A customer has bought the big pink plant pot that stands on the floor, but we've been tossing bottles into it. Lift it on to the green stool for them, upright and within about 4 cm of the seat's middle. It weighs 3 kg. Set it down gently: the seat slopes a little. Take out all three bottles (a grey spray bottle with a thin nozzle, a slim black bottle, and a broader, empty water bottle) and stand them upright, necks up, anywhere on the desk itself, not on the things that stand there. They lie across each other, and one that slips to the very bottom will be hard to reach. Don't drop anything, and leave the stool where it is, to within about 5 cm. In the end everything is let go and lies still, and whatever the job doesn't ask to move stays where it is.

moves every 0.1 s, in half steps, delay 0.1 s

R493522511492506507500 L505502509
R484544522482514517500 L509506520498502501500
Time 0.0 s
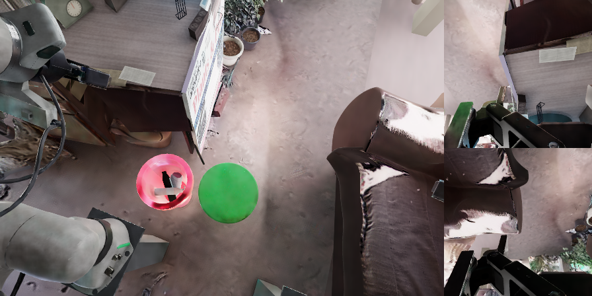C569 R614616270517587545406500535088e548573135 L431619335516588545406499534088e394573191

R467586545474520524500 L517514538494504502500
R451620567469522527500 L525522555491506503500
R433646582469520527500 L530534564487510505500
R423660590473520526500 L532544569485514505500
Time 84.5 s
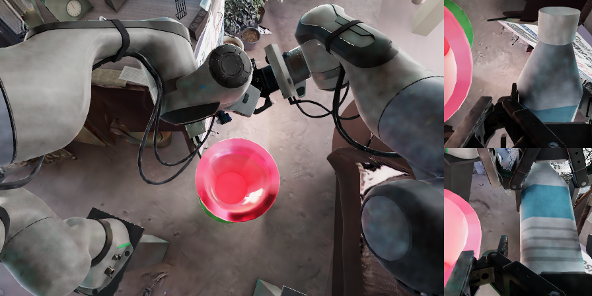C569 R508659347414548481461465585088e574575252 L497660342488592537460461583064e421548251

R566462513 L487494500496500506490
R589450512 L479484507494502508490
R604442507 L463478534486510522490
R610440500 L451472561478518535490
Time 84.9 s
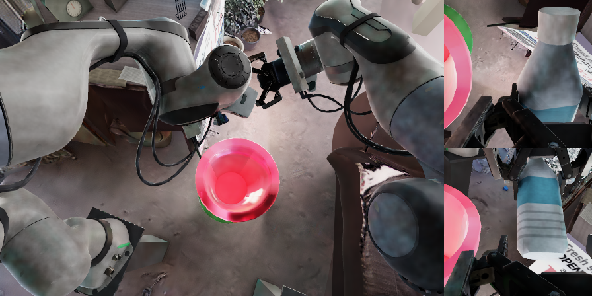C569 R519653351414548482462463585088e577575252 L493659342483592536463461584064e421548251

R611440490 L435472600469526551490
R610440481 L429480632464530561490
R593448476 L427494658462532568490
R576452474495498498500 L428504677465534576490
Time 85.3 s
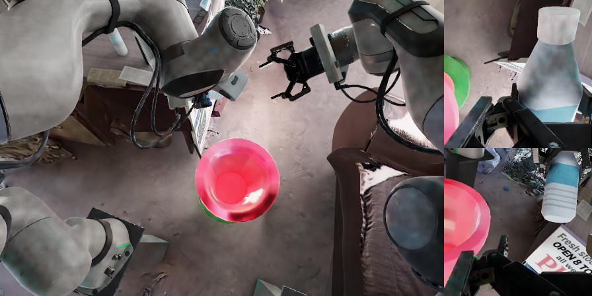C569 R536646351413547482462462585088e583575251 L478651354461588527485465593064e425550258

R545466476497498497500 L426512686468536579490
R519478476496496495500 L427516688471536582490
R504484475496496495500 L426520684476536584490
R498486475496496495500 L425524682479534586490
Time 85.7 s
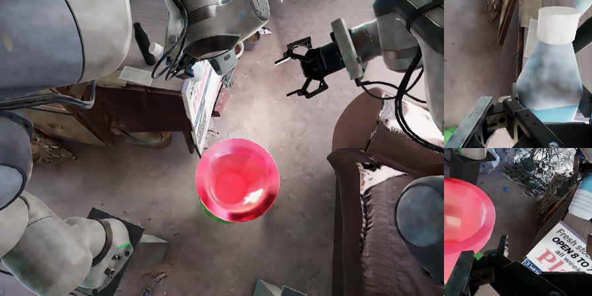C569 R541643351413547483463462585088e585575250 L464649378432569526514478596064e436557276

R499486477496496495500 L434540660483532580490
R499486477496496495500 L445556642485530575490
R497488480497498497500 L465578603490524563490
R499492485 L481590574492520551490
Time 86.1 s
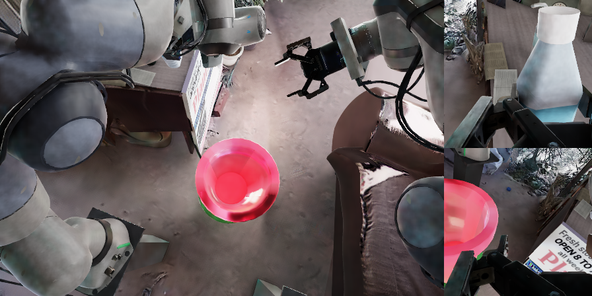C569 R541642350414548481461463584088e585575249 L453653397416542534534492594064e446568290

R501498489 L497586547495514534490
R501504491 L505576532494510521490
R502506495 L505558526498506511490
R501506497 L504544524500504506490
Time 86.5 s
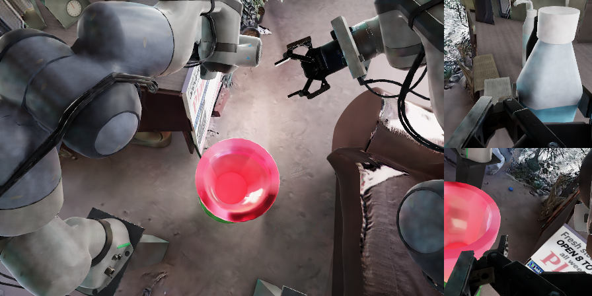C569 R541641348414548481461464585088e584574248 L452664400413532537539500592064e451575295

L501532523
L501526521
R499498503 L501524521
R499498504 L503524520
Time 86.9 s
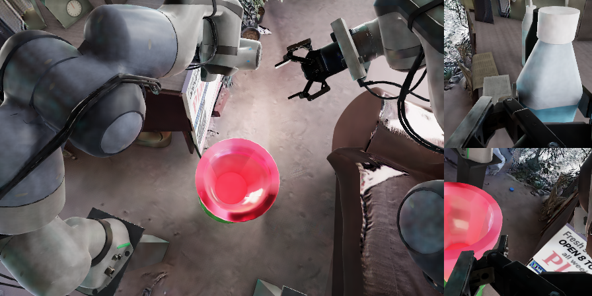C569 R541642348414548480461465585088e584573248 L452665401413532537539500592064e452577296

R499498504 L503524520
R499498504 L503524520
R499498504 L502524518
R499500504 L503520514
R499500504 L503512509
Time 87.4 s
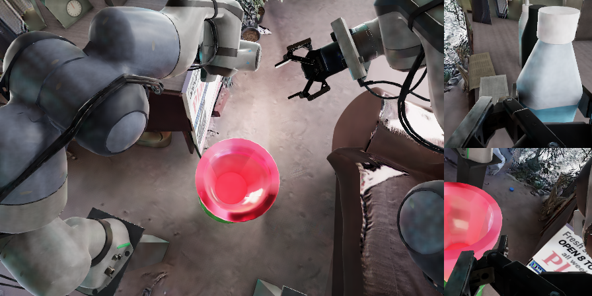C569 R541642348415548480461465585088e584573248 L452667403413530539541500591064e452578297

R499500504 L503510503
R499500504 L502510499
R499500504 L501510497
R499500504 L501510497
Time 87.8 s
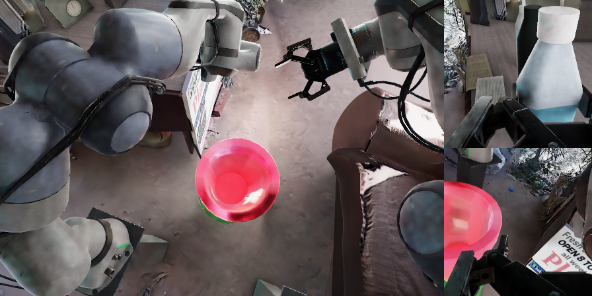C569 R541641348414548481461464585088e584573248 L452667404413529539541500591064e453579298

R499500504 L501510497
R499500504 L499510498
L499510498
L499510498
L499510498
L499508498
L499508498
R522500484 L499508498497500499525
R547500465 L499508498497500499525
R580500439 L499508498497500499525
R605496411 L499506496497498499520
